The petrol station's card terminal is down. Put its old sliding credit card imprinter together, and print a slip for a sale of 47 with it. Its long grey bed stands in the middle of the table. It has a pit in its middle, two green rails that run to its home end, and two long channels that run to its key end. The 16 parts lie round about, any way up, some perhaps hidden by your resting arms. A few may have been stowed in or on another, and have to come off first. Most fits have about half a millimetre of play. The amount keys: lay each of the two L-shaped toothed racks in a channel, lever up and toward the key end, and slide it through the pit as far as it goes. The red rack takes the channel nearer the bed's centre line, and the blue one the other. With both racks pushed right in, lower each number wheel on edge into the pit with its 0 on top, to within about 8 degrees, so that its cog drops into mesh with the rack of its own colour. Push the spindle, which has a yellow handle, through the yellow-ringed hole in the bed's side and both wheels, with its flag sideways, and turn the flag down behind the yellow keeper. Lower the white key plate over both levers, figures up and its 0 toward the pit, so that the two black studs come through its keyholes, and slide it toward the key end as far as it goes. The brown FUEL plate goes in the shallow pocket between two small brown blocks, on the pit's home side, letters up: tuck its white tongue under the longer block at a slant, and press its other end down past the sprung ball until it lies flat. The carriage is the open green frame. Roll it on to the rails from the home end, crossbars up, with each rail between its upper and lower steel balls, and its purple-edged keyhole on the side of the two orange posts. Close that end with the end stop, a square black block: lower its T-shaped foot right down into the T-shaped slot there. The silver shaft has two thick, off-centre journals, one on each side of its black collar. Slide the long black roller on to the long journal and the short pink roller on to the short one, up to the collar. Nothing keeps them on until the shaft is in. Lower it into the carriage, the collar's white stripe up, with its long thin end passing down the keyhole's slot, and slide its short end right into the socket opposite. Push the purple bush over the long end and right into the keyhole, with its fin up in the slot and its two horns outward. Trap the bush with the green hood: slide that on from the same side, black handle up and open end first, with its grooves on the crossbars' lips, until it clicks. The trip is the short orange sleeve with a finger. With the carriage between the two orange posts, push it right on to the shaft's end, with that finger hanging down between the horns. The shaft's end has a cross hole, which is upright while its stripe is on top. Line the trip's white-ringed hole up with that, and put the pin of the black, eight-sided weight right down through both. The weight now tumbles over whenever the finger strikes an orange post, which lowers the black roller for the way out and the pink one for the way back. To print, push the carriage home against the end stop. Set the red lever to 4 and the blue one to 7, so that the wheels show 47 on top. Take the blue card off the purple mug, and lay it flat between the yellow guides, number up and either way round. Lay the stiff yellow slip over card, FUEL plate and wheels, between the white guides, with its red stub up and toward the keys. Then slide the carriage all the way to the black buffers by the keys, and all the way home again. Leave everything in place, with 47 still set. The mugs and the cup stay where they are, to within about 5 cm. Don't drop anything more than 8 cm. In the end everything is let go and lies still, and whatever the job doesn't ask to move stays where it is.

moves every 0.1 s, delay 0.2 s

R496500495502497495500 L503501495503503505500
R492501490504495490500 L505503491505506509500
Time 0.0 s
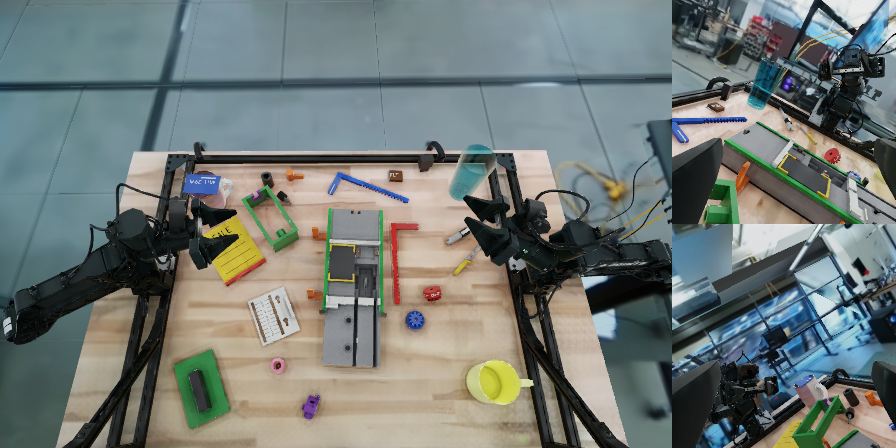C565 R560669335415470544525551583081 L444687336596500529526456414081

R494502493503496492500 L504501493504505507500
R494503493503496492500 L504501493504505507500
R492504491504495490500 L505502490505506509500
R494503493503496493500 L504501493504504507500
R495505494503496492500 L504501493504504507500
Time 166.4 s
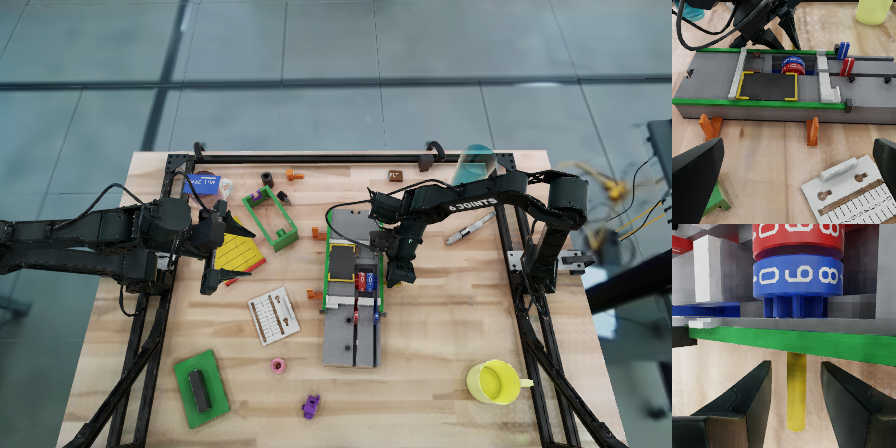C565 R529728314470574440503564577026 L454688318585553501501500400080

R501501500507501500500
R502501500514502501500
R502501500518502501500
R502500501517501501500
R502500500517501501500
R503501500517502501500
R503501501518502501500
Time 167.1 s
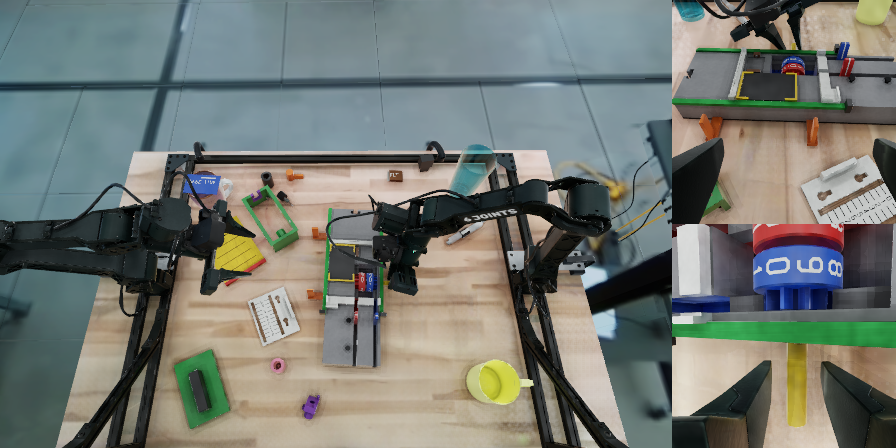C565 R530728314468587463504540591026 L454688318585553501501500400080

R503500501517501500500
R502500501518501500500
R502500500517501501500
R503501500517501501500
R503500501518501501500
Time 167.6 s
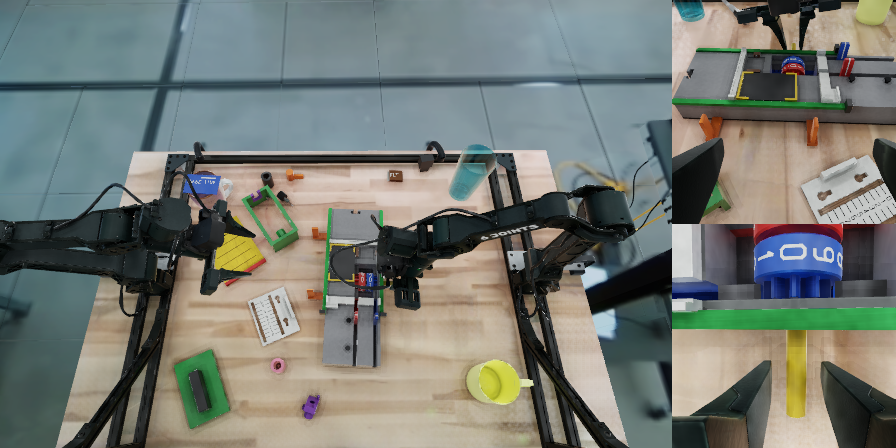C565 R531729314467594492505510599026 L454688318585553501501500400080

R503500500518500501500
R503500501517501501500
R503500501517500501500
R502500501518500501500
R503500500518500501500
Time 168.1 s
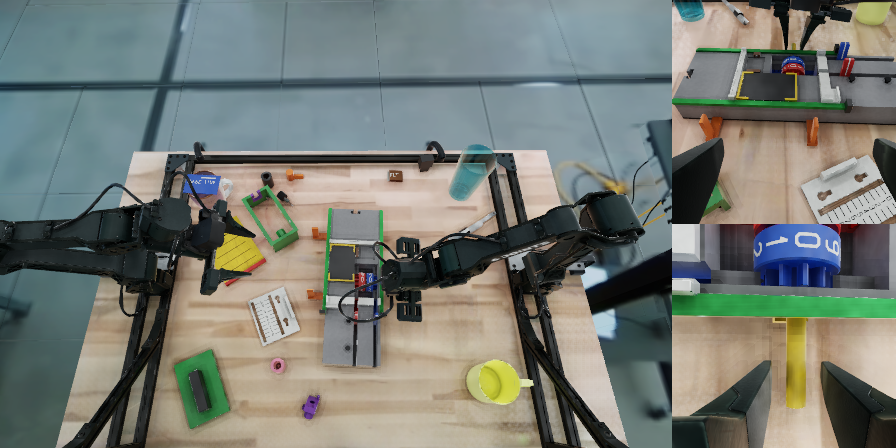C565 R532728315465591520505480598026 L454688318585553501501500400080

R503500500517500501500
R503501500517500501500
R502500501518500500500
R502500501519501499500
R501499501519501499500
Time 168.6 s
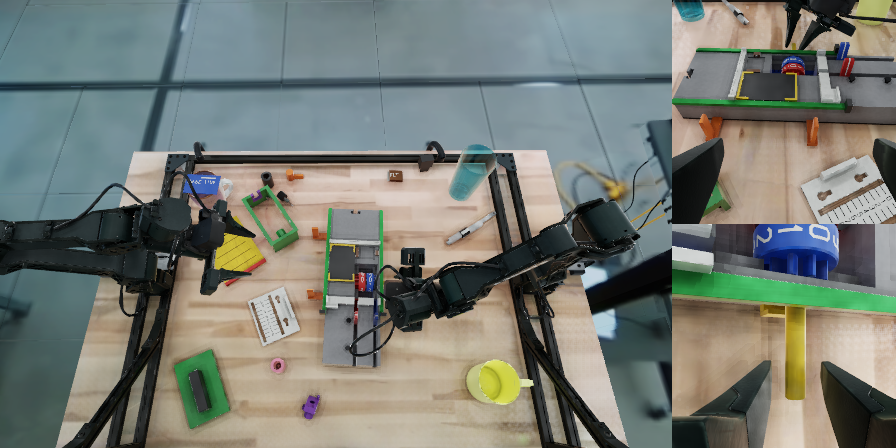C565 R533728315463580547504451587026 L454688318585553501501500400080

R500500500511500500500
R500500500503500500500
hold
hold
hold
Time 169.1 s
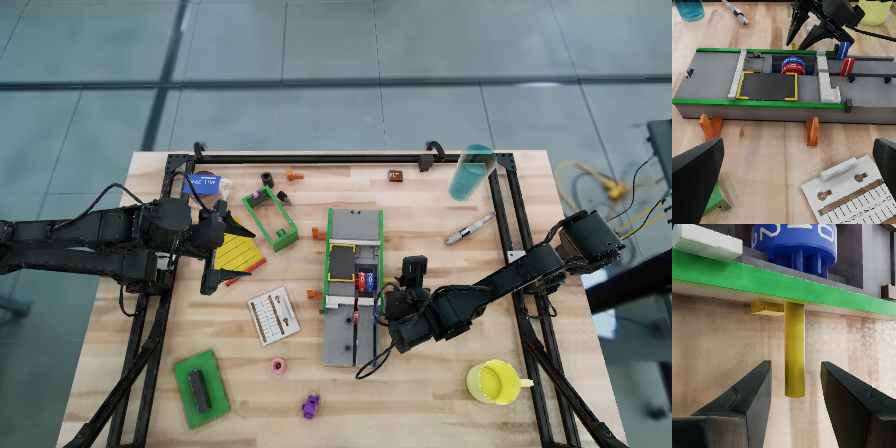C565 R534728315464572560504437578026 L454688318585553501501500400080

hold
R499500499500500500474
R500500498500500499474
R500500499500500499486
R500500500500500500491
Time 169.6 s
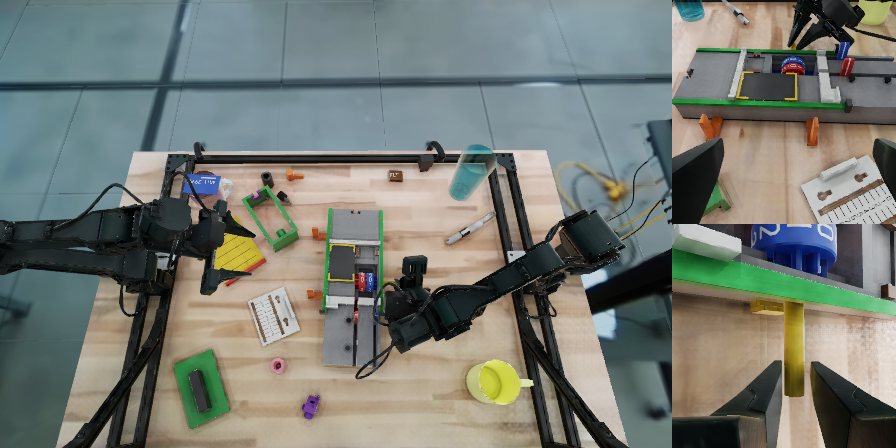C565 R533728315465572560504437578010 L454688318585553501501500400080

R500500500500500500491
R500501500500500500491
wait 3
R500500500492500500491
R500500500484500501491
R499500500480499501491
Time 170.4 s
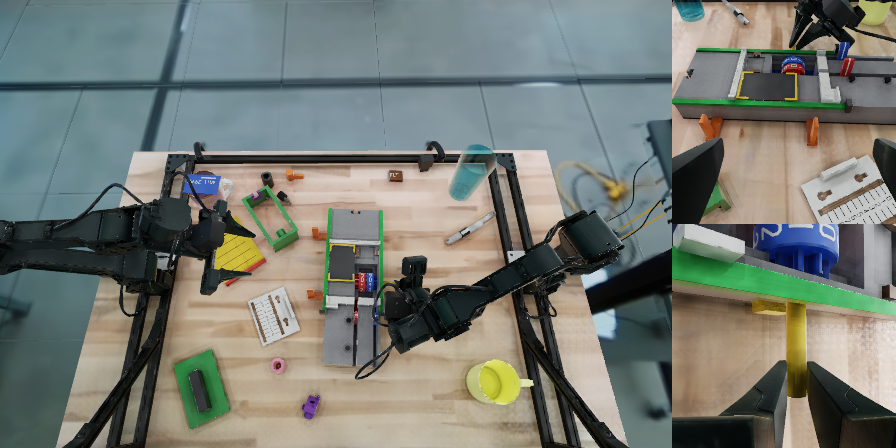C565 R534728315465574558504440580010 L454688318585553501501500400080

R500501500481499501491
R499500499480500501491
R500500499480500501491
R500500500480499501491
R500500500480499501491
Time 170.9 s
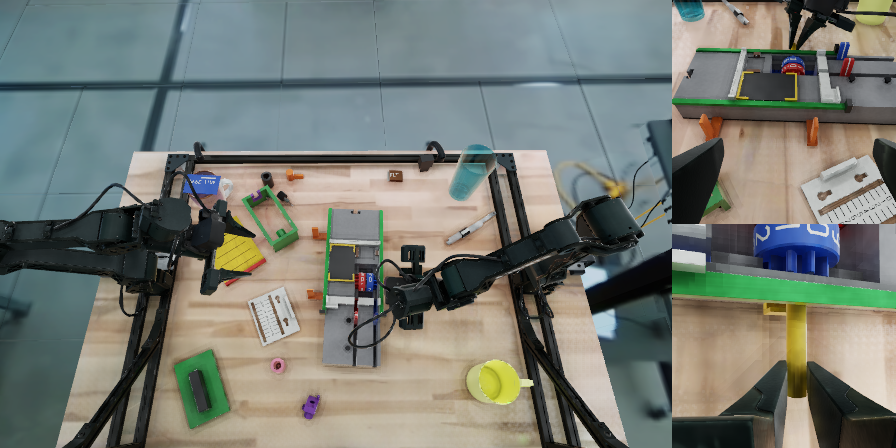C565 R533729315464589529505471596010 L454688318585553501501500400080

R499500499480499501491
R500500499480499501491
R500500500481499501491
R500500500481499501491
R500501499480499501491
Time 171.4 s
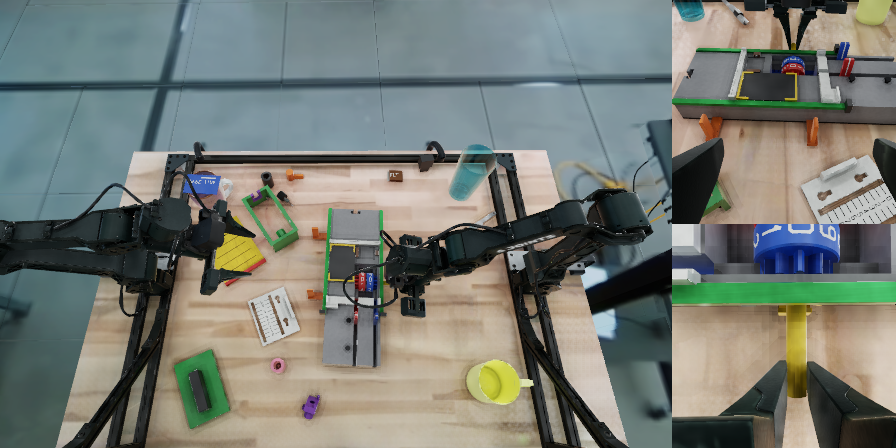C565 R533729314462592496505506600010 L454688318585553501501500400080

R500500500480499501491
R501500500480499501491
R500500500480499501491
R500500499480499501491
R499499500480500501491
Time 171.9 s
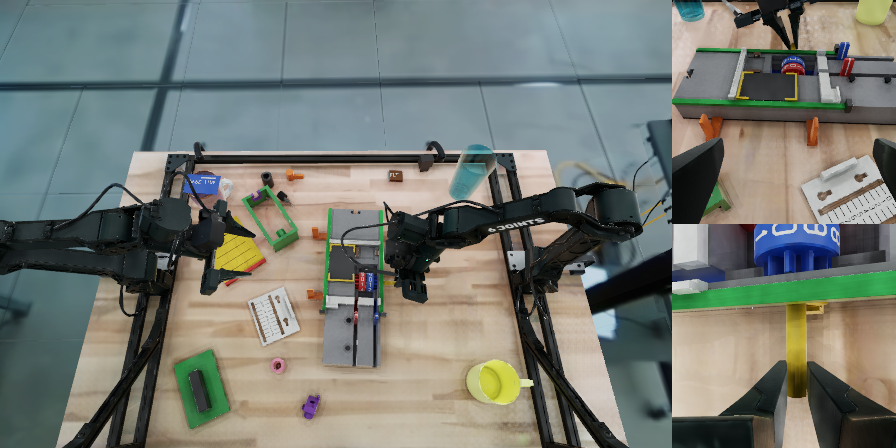C565 R534729314460585465504540591010 L454688318585553501501500400080

R500499500480500501491
R500499500480499501491
R500500500489499501491
R499500500497500501491
hold
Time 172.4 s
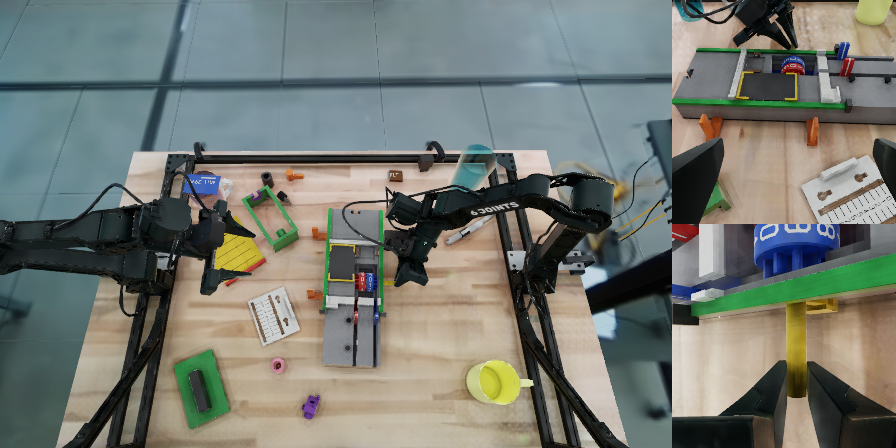C565 R534728314459568440503567574010 L454688318585553501501500400080

hold
hold
R500500500500500500514
R500500500500500500509
R500500500500500500506
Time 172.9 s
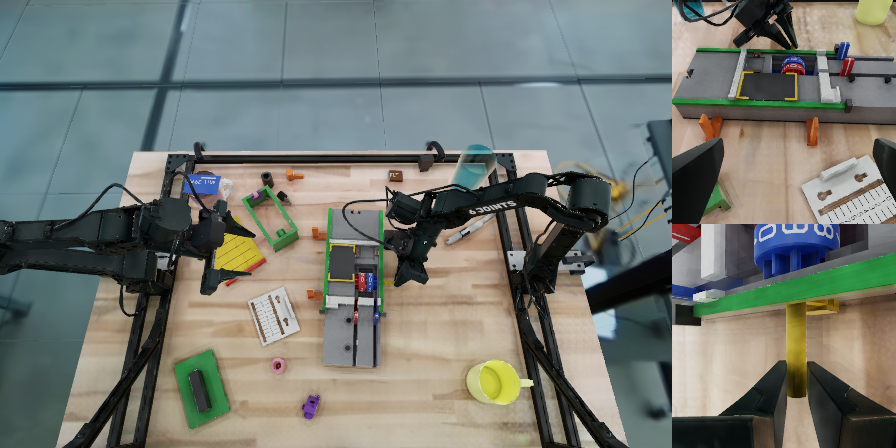C565 R533728314459569440503567575011 L454688318585553501501500400080

hold
hold
hold
R504494505
R507488510
R506489510500500500540
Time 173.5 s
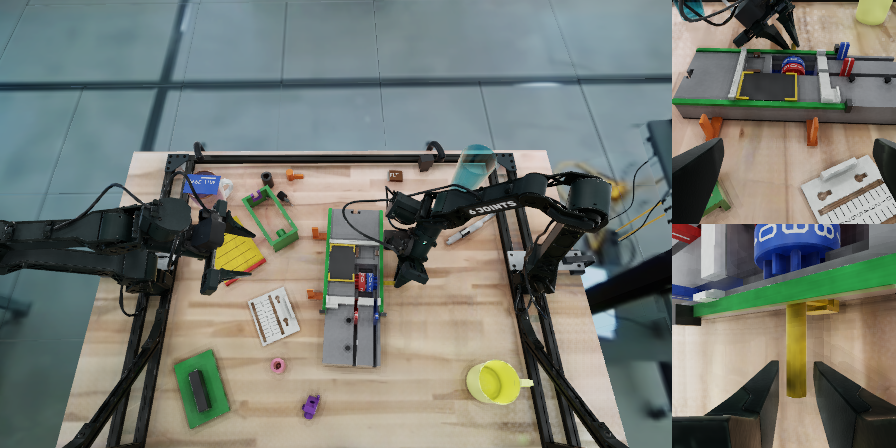C565 R534728314458569441503567575018 L454688318585553501501500400080

R505493506500500499540
R502496503500500500540
R500498501500500500531
R500500500500500500519
R500500500500500500508
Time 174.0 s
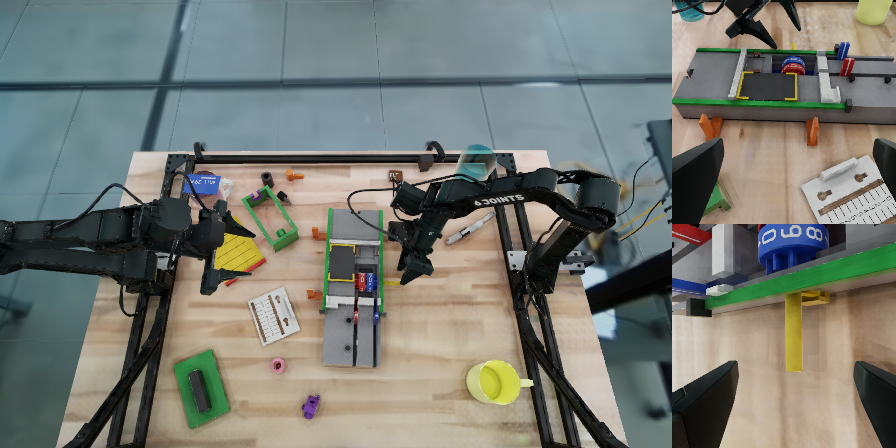C565 R536724317459569440504567574073 L454688318585553501501500400080

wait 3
R500499500501499501500
R501495499505499502500
R502489498510499504500
R504484497514499506500
R504479498517499509500
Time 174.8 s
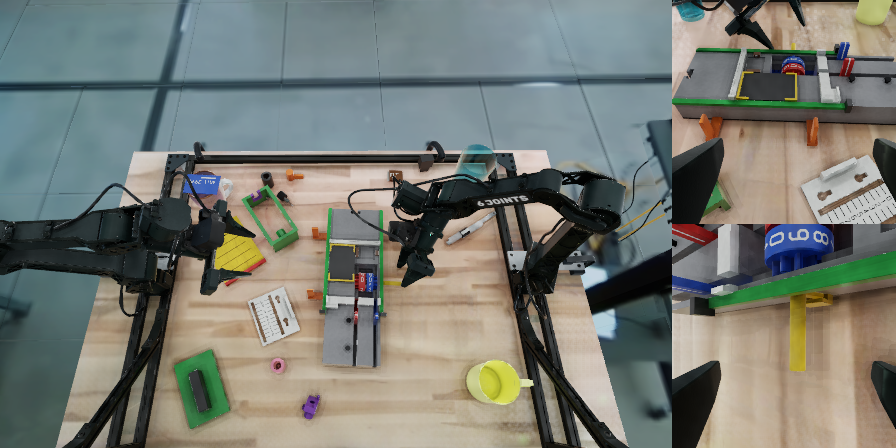C565 R536722317458572444501562579081 L454688318585553501501500400080

R506475498519500511500
R507471498520501513500
R509469499520503514500
R510467500519504516500
R511466501517505517500
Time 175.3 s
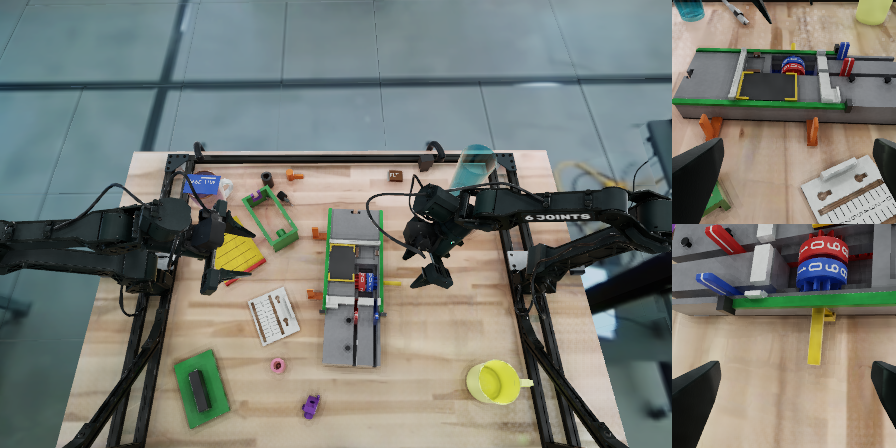C565 R539709316443576469492532594081 L454688318585553501501500400080

R512467502515505518500
R513470503513506517500
R512473503510506516500
R511477503507505513500
R509483503505504510500
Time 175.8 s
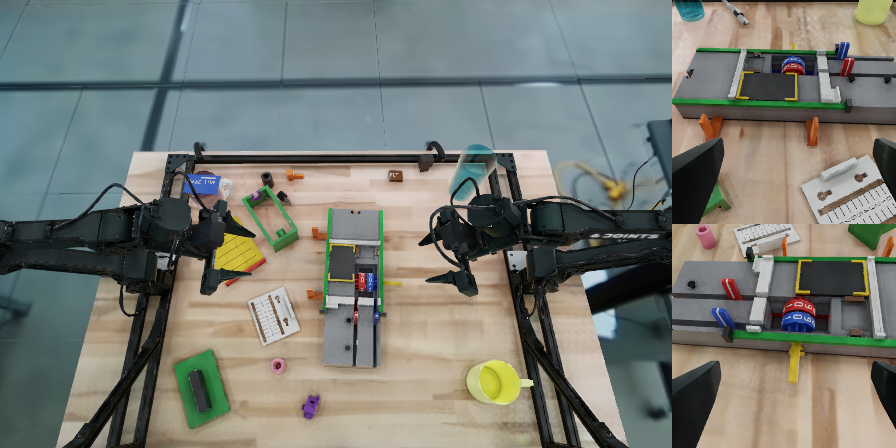C565 R545693317421561494495504600081 L454688318585553501501500400080

R506490502503502506500
R502497501
hold
hold
hold
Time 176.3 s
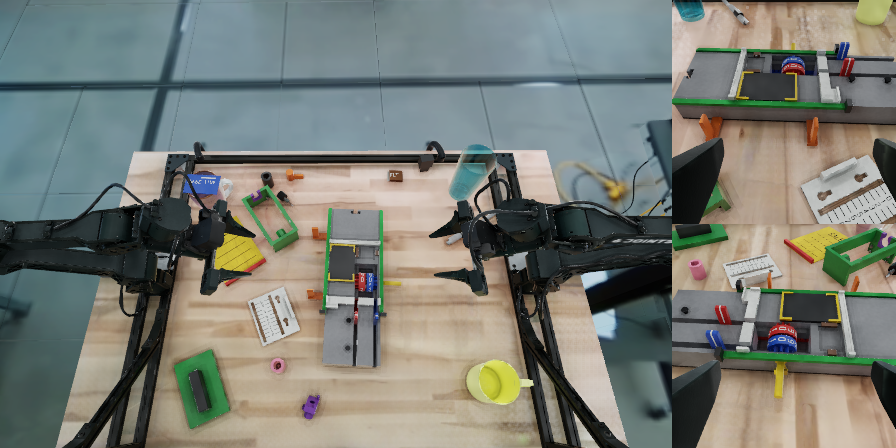C565 R547688318415553499499499600081 L454688318585553501501500400080

hold
L500501499500500501500
L502502498502501504500
L505503497504504507500
L507505496507506510500
L509508494509508514500
L511510492511510517500
L512512491512512519500
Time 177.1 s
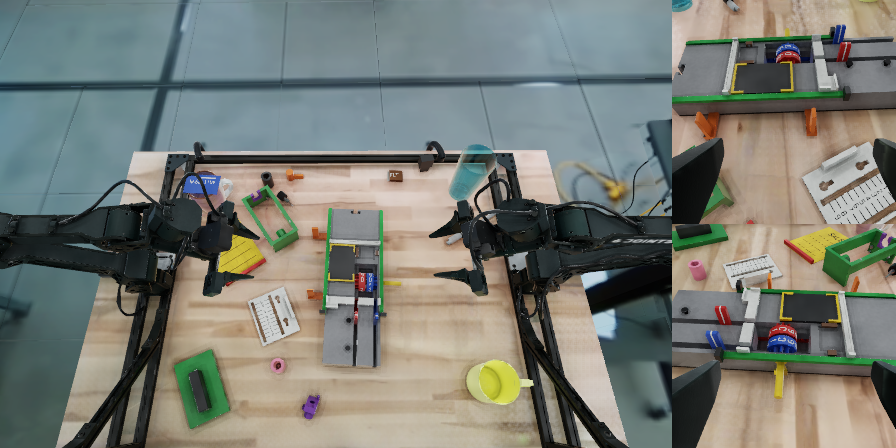C565 R547689318415553499499499600081 L457691316576565499493508401080

L513516490513514520500
L514519488514516522500
L515522487515518523500
L514524486515520523500
L513526485515521523500
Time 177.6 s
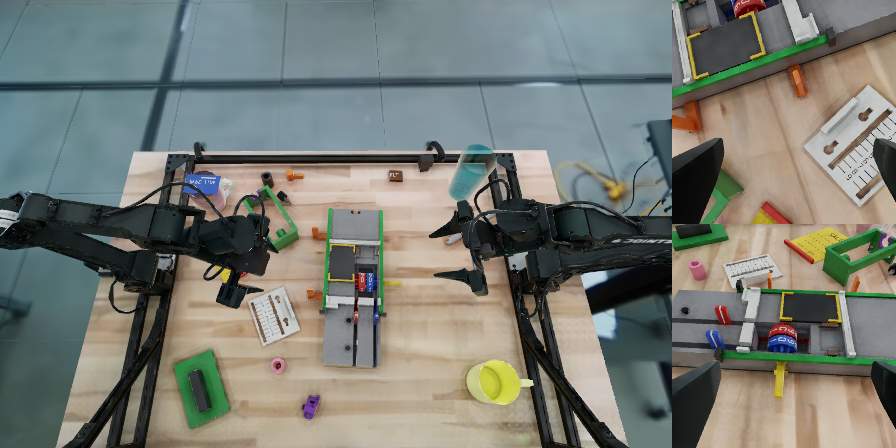C565 R547689318415553499499499600081 L464699311548588501462521410080

L511527484514522523500
L509528485513521523500
L508528486512521521500
L506528487511520520500
L503526488509518518500
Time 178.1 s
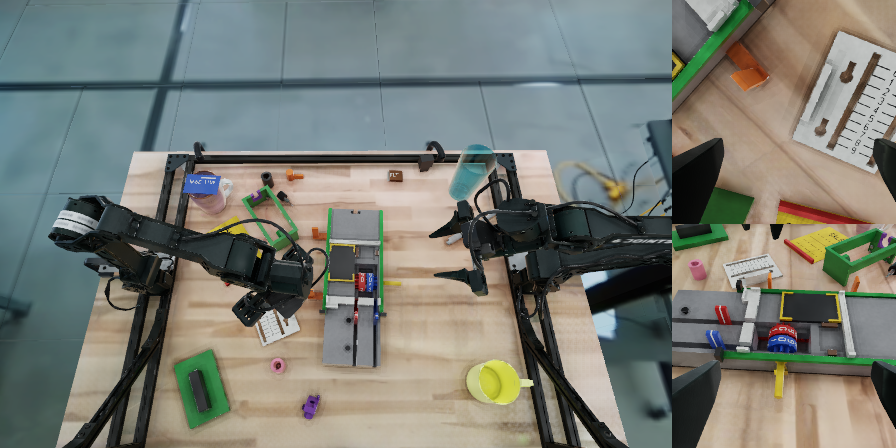C565 R547689318415553499499499600081 L469713303512599511425516436080

L502523489508515516500
L501518491506513513500
L500514494505510509500
L500508497503506505500
L501503499501502502500
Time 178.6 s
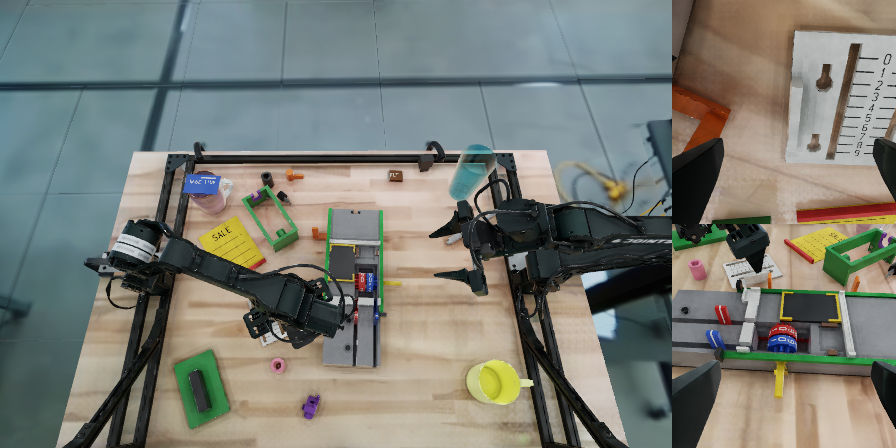C565 R547689318415553499499499600081 L469724298490597523409501459080

hold
hold
hold
hold
L500500500500500500460
L500500500500500500460
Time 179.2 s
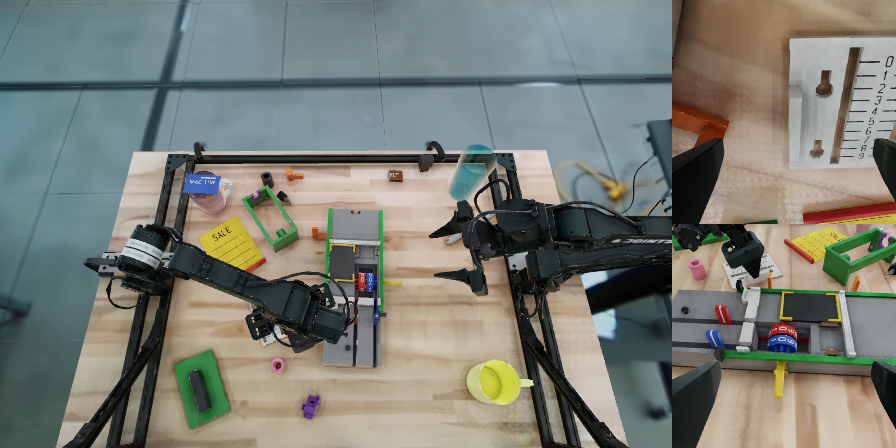C565 R547689318415553499499499600081 L470725298490597524408500460080

L500500500500500500460
L500500500500500500477
L500500500500500500489
hold
hold
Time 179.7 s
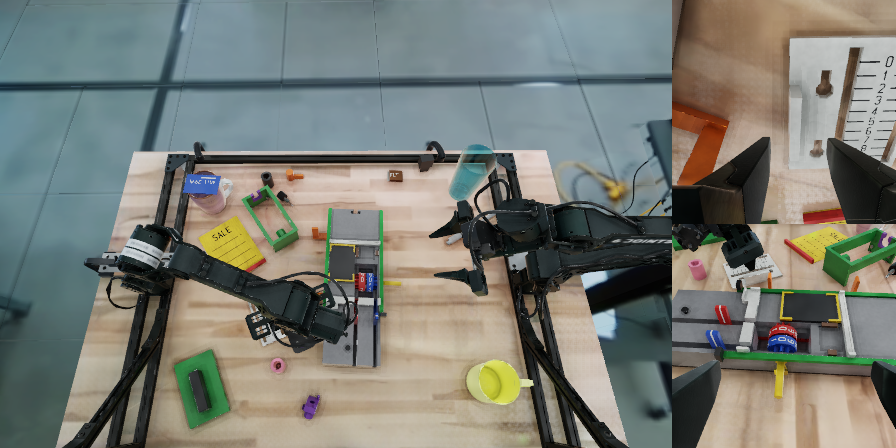C565 R547689318415553499499499600081 L470725298490597524408500460028

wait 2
L499504501
L499508503
L497509504
L499508503
L499508503
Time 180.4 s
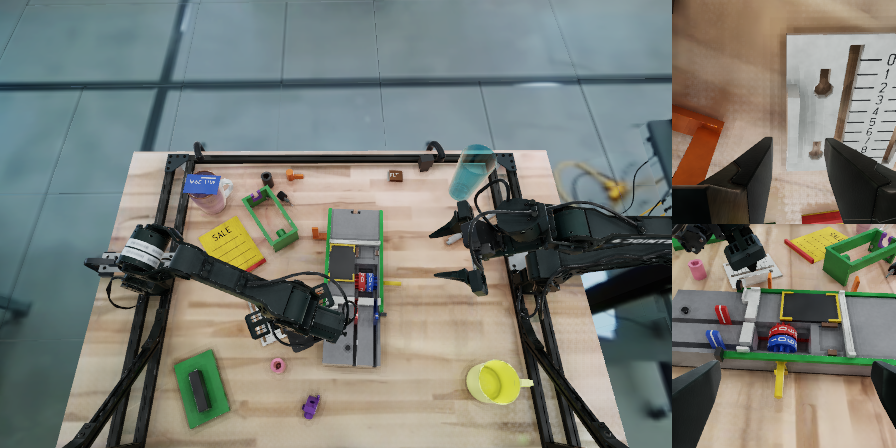C565 R547689318415553499499499600081 L469727299489597524408500460027

L499505502
L499505501
L499505501
L499505501
L499505501
